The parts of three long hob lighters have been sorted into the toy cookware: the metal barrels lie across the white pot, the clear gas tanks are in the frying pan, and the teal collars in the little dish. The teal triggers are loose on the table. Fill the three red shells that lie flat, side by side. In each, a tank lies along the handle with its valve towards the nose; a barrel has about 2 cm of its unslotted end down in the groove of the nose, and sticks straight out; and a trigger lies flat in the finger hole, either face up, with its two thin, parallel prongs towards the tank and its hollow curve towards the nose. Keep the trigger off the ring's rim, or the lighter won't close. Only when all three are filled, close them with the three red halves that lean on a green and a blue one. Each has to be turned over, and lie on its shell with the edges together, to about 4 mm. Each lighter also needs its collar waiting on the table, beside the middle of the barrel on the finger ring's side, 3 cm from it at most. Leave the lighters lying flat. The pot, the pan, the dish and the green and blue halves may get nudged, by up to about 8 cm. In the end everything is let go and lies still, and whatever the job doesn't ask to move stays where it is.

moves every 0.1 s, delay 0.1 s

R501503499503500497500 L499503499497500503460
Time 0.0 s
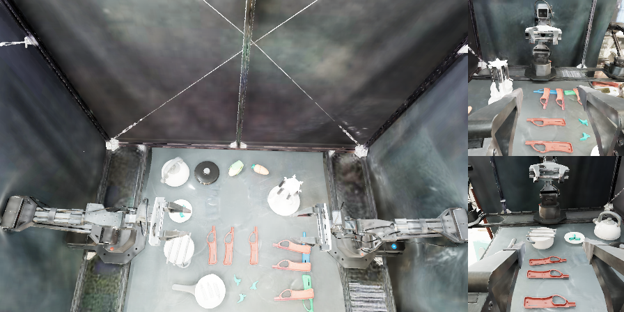C565 R554739301400500501501504600063 L475737304600496498497488401063

R503506499505499494500 L497507499495501506460
R506512496512497486500 L493515496488501515471
R508514494517495481500 L490519494483501521490
R510517493522492476500 L488523493479499527500
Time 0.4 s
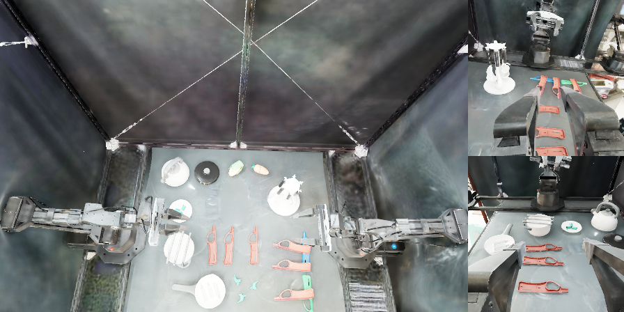C565 R556746301401516499498491600063 L473744304599513498501474404020

R512519491525489473500 L487525490476497529500
R513521491525486472500 L486526490477494531500
R513522491524484472500 L485527491479493531500
R512523491522482472500 L485530492482491532500
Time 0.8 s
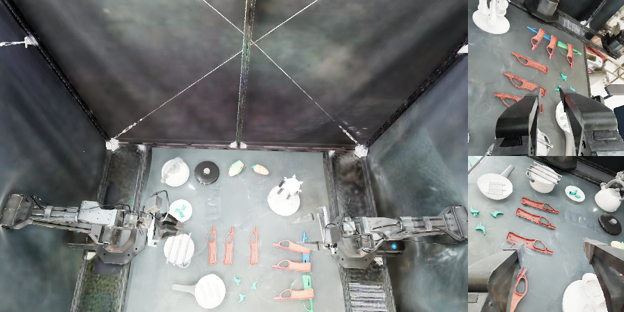C565 R561757298413550496475464590063 L468755300588548494523448417020

R512523490521480472500 L486529493482488532500
R512524491520478472500 L486529492484486532500
R513525491519476472500 L486529491486485532500
R512524491517474472500 L485530492489484532500
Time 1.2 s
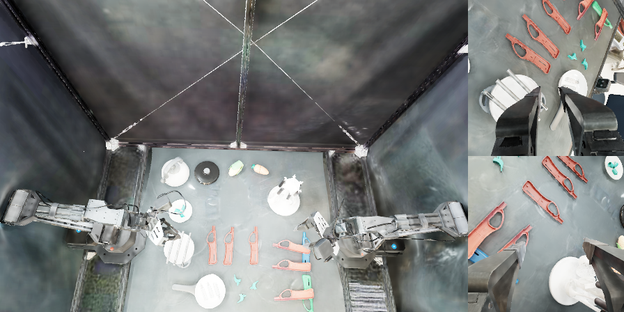C565 R568768295439579493438458566063 L461768298563578494559448438020

R512524490515473473500 L485531492491482531500
R513525491514472473500 L485532492494481531500
R512525491512471473500 L486531492496480531500
R511524492510472474500 L488529492499482528500
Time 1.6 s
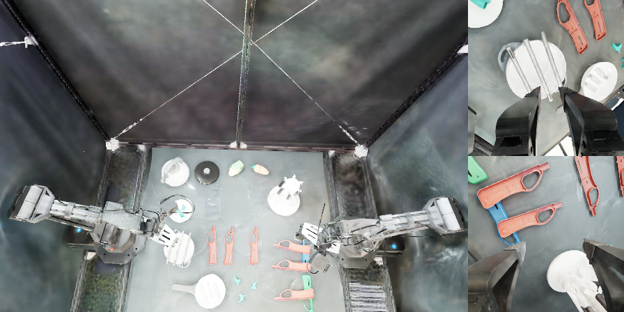C565 R574780293473596494408476532063 L455781296528596496589472463020

R510522492508473476500 L488528493501483526500
R507515494505480483500 L492519494502488519500
R504508495503487488500 L496511496502492512500
R500501497501494495500 L500503497502496505500
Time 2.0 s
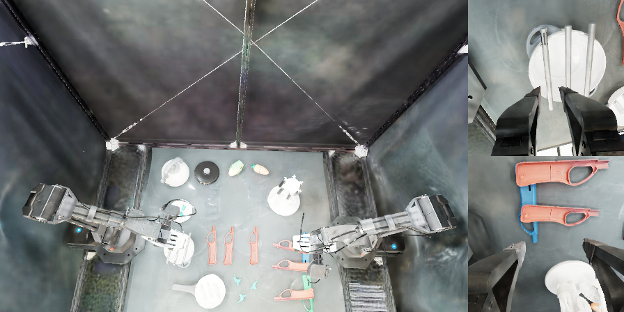C565 R579787291499600498400499505063 L451790294502600499598498480020

R498497497500497499500 L501499498
R496496499 L503496498
R496495498 L502496499
R497496498 L503496499
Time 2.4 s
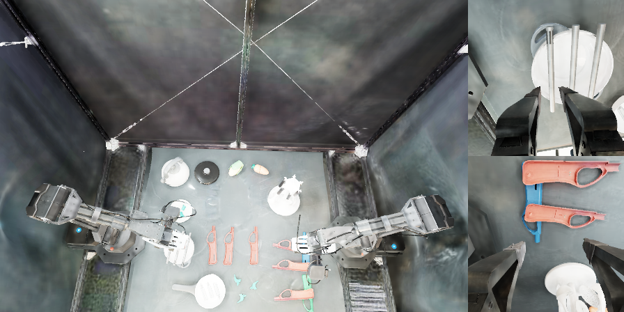C565 R580788291501600498400501503063 L450791294500600500598500482020

R497495498 L503496499
R498497498 L502497500
R498497499 L501498499
R499498499
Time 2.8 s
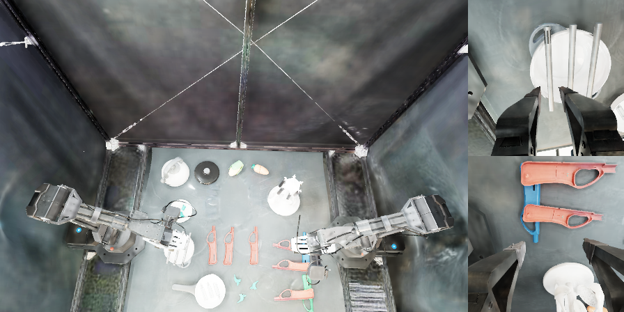C565 R579787291500600498400500503063 L451790293500600501598500481020

hold
hold
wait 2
L500507501
L500514501
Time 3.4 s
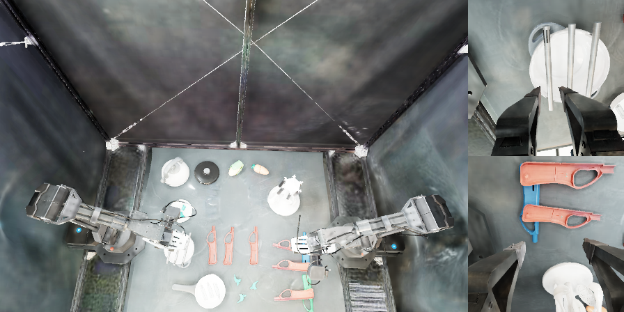C565 R579787291500600498400500503063 L451790293501600501598499481020

L498519502
L496521503
L496519502
L495518503
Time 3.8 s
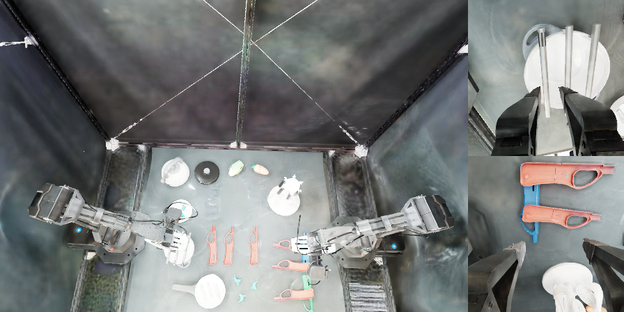C565 R579787290500600498400500503063 L452795293503600500598497481020

L495515503
L494513503
L495510503
L496507503
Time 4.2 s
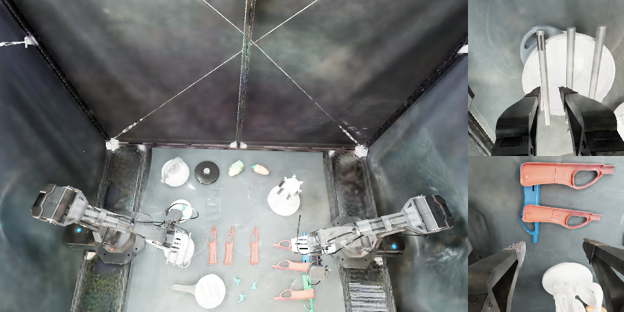C565 R579787290500600498400500503063 L453797293503600500598497481020

L496506503
L496505503
L496504503
L496505503
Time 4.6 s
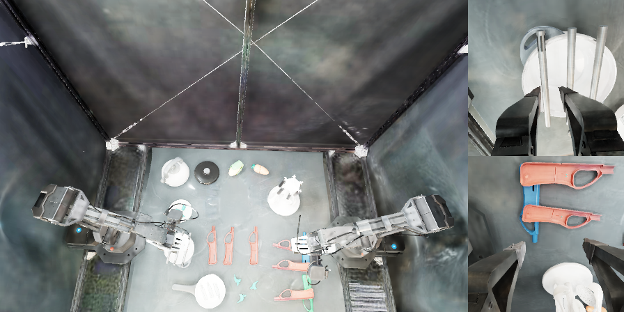C565 R579787290500600498400500503063 L453798293502600500598498481020

L496505503
L495505503
L496504503
L496504503
L496504502
L497503502
L497494502
L496486502
L497478502
L501473501
L502478500
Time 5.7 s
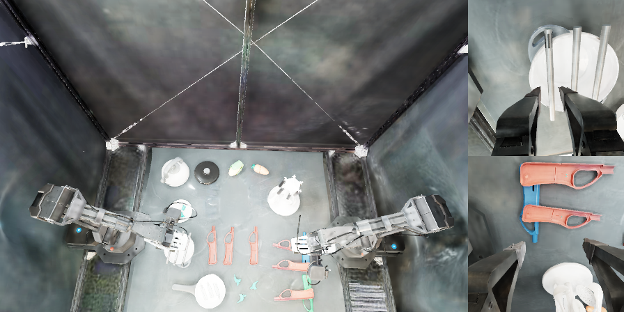C565 R579787290500600498400500503063 L451793293500600501598500481020

L502486500
L503491499
L503494500
L503496500
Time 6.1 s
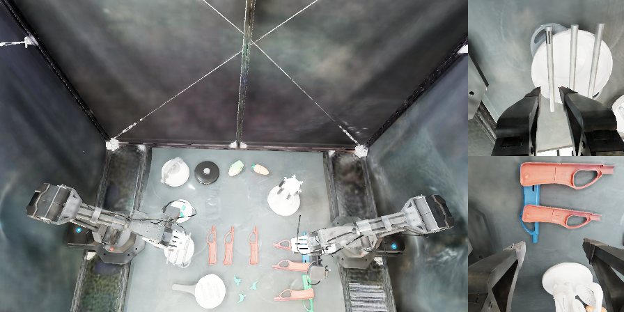C565 R579787290500600498400500503063 L450790294500600501598501481020

L503496500
L503497499
L503497499
L502498499
L502498500
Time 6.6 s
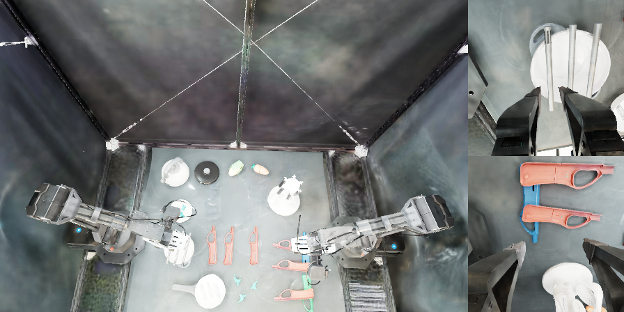C565 R579787290500600498400500503063 L451790293501600501598500481020

hold
hold
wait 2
L499508500
L499516500501500501500
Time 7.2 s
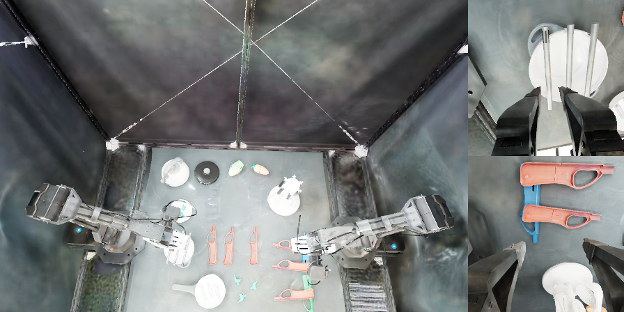C565 R579787290500600498400500503063 L452789293502600501598499481020

L497521501
L495522501
L495520501
L495518501
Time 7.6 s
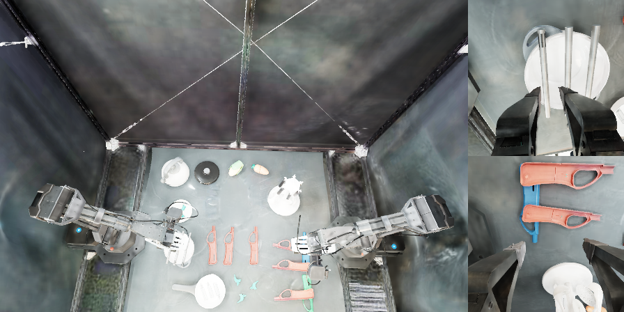C565 R579787290500600498400500503063 L452795293502600501598499481020

L494516501
L494514501
L495510501501500501500
L496507500
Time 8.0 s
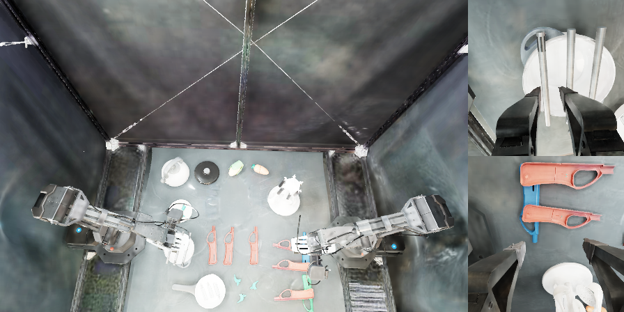C565 R579787290500600498400500503063 L453798293502600501598498480020

L495505500
L494506501
L494505501
L494505500
L494505500
L495504500
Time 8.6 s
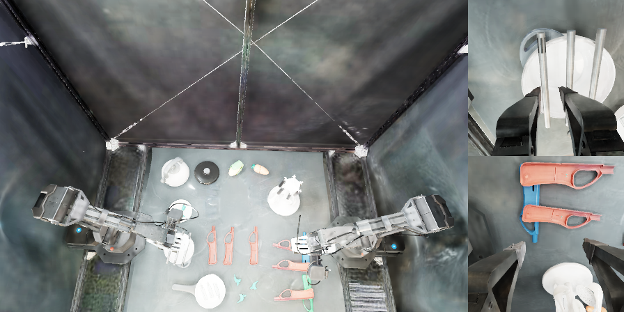C565 R579787290500600498400500503063 L453798293502600501598498481020

L496504501
L497503500
L497502500
hold
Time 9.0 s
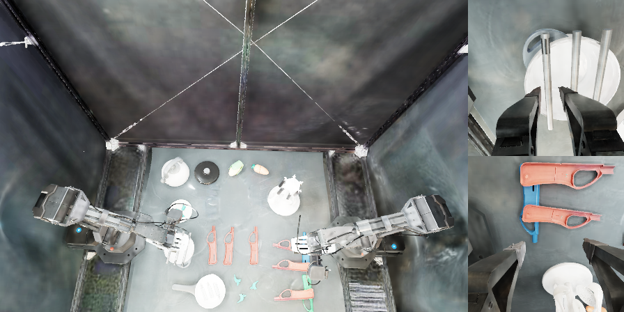C565 R579787290500600498400500503063 L452799294501600502598499481019

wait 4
L500501500
L501502501
L501502501
hold
L500501501500500500480
L501500500500500500480
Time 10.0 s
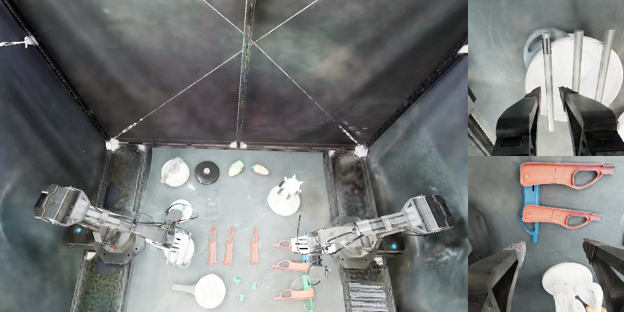C565 R579787290500600498400500503063 L452799294501600502598499481007

L500500501500500500493
L500500501500500500494
L501500500500500500494
L500500500500500500494
R496501497500503500470 L500491499
R491502494500505500470 L500482499
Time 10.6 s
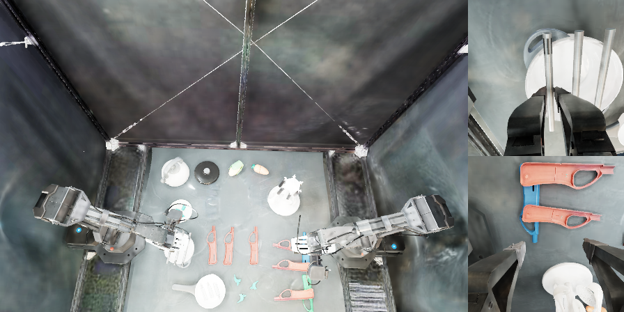C565 R578787290500600498400500504051 L451799294500600502598500481007

R477504485500513500482 L508475502500499499494
R466506477500519500500 L518471504499497498494
R457511470500525500500 L537476512499495498494
R453513468500528500500 L553481519499492498494
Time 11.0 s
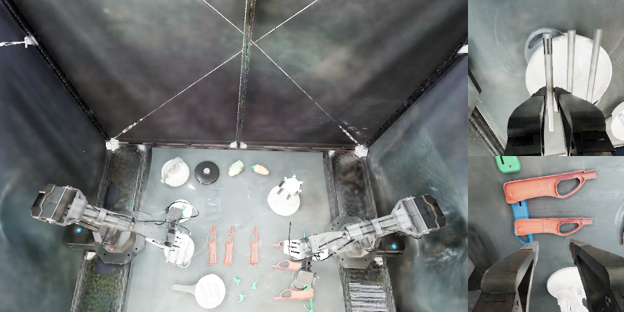C565 R569789284500600498404501526033 L455792295499600502598501483007

R450516466500530501500 L566489525500492498494
R450518466500531501500 L572494527500493499494
R450521465499532501500 L576500529499495499494
R449522465499532502500 L577503530499496498494
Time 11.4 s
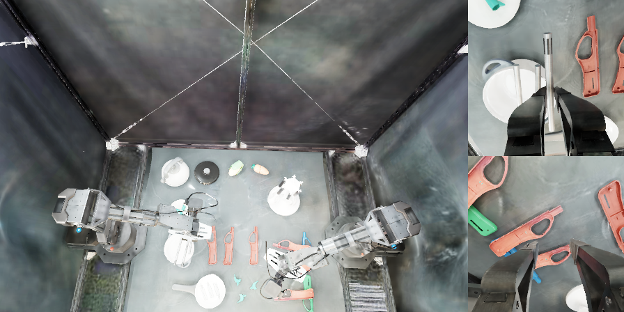C565 R552796272501600499422501563033 L478791304499600502600502490007

R453522467500531502500 L572513528500497497494
R455521469500529502500 L568521526500498497494
R466515477500521502500 L551518519
R475509484499514502500 L537511515
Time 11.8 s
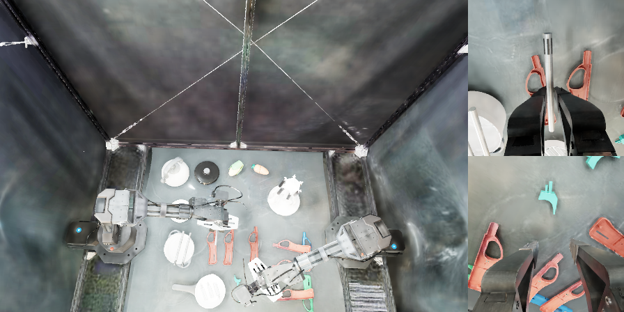C565 R537805262500600500450500586033 L499800313498600502600502493007

R486502491499506502500 L523500508500500497494
R493497495499502502500 L513495505
R496495496 L509491503500500497494
R496494497 L507490502500500497494
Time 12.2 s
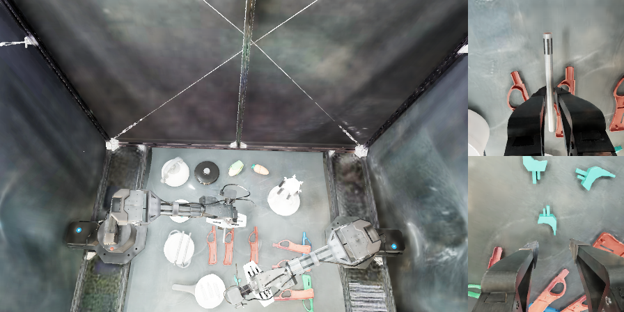C565 R534807261500600500454501589033 L503803314498600502600502492007

R497495497 L507490502500500496494
R497495497 L506490503500499497494
R497495497 L505491502500499497494
R497495499 L504492501
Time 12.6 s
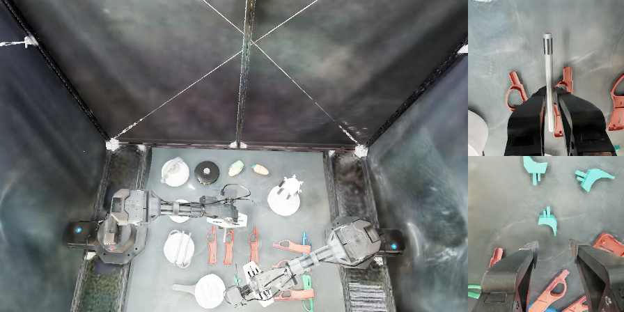C565 R534807260500600499454500589033 L504802315499600502600501493007

R498496499 L503493501
R499497499 L502495501
R499497500 L501497500
R500497500
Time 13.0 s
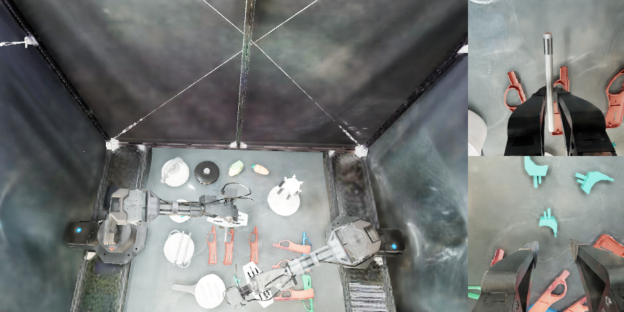C565 R533806260499600499455500589033 L505800315500600502600500493007

R500498500
hold
hold
hold
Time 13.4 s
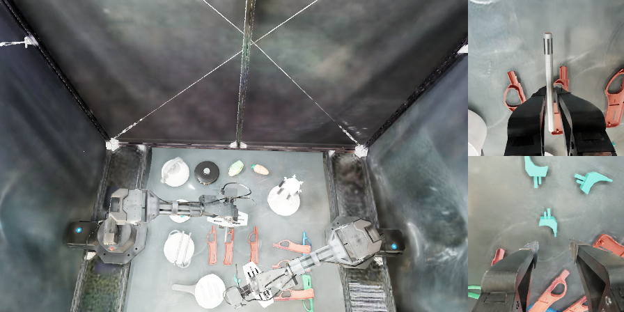C565 R533806260498600499455500589033 L505800315500600502600500493007

R500504498 L505502509
R500509497 L510504519
R500513496 L512510524500499500494
R501516496501501499500 L510517523
R502519497 L508519518
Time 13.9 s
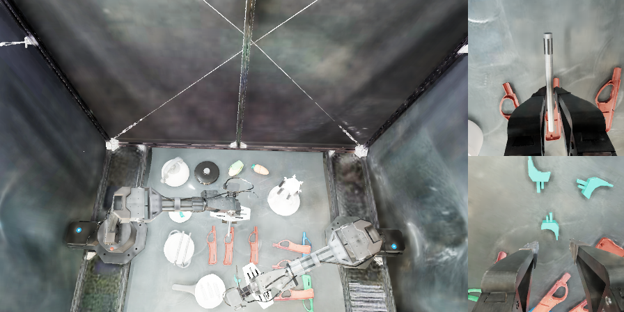C565 R532807258496600498455500589033 L509801322502600502600498494007

R502520498 L508520515499499502494
R502519499 L507521511
R502518501 L505521509
R503517501 L501522505
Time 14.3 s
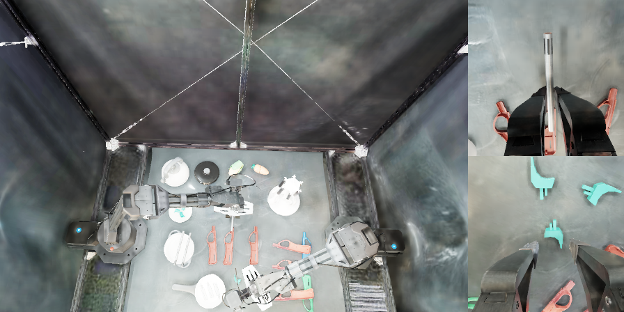C565 R532810257496600498455500589033 L511805327502600501600498496007

R504517501 L498522503
R504515502502500498500 L497520501
R505515501502500497500 L495521499500501503494
R506514502502499497500 L495518499500501503494
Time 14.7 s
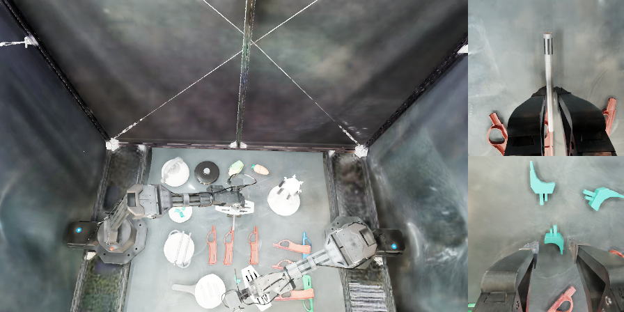C565 R531812257496600498455500589033 L513809328504600501600496496007

R505512502501500497500 L496514499500501503494
R505511503 L495512499500501503494
R505511503 L495511499500501503494
R506511503501500497500 L495510499
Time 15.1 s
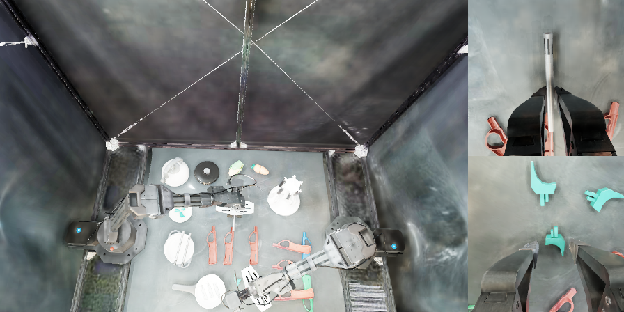C565 R531812257496600498455499589033 L513810328503600501600497496007

R506511503502500497500 L495510499
R504508503 L495509499
R503505502 L496507499
R502503501 L496506498
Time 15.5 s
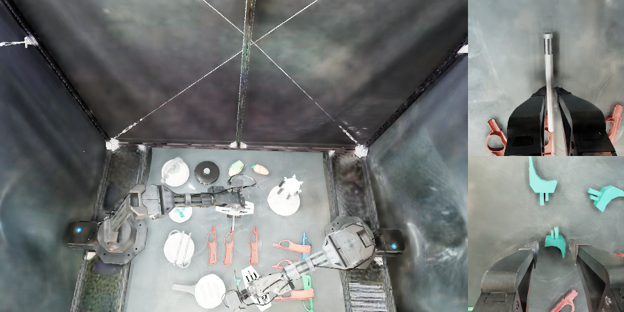C565 R532814257498600499455499589033 L512812328502600501600498496007

R502502501 L497503499
L499502499
hold
hold
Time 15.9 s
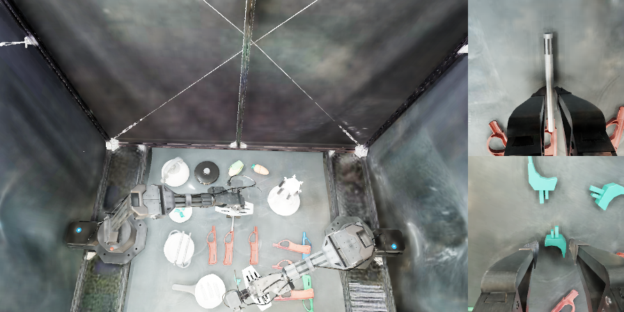C565 R533815258498600500455499590033 L511812328501600501600499495007

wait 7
R499500499500499500479 L500499500500500500514
R500500500500499500479 L500500499500500500512
R499499499499500501488 L500500500500500500509
R499500500500500501491
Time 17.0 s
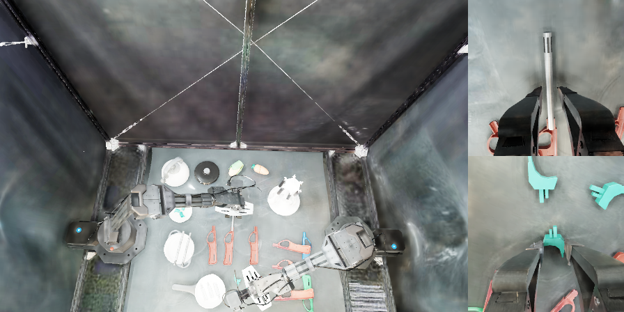C565 R533815257498600500455499589021 L511812328501600501600499495017

R499500500500500500491
R500500500500500500491
R499490500 L500491500
R499481500 L500482500
R493471505500496501490 L494473500500498499500
